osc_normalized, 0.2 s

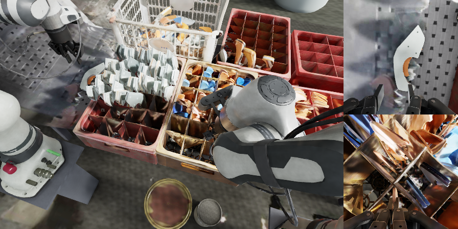R 232 -131 111, 19 18 -97, 70 -71 1, 4. L 389 523 132, 0 0 -100, 15 -99 0, 43. Camera -98 -78 718, 51 16 -85, 30 -95 0

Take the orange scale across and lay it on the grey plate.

[-0.001, 0.003, 0.143, 0.020, -0.017, 0.001, 0.99, 0.000, 0.000, 0.000, 0.000, 0.000, 0.000, 0.00]
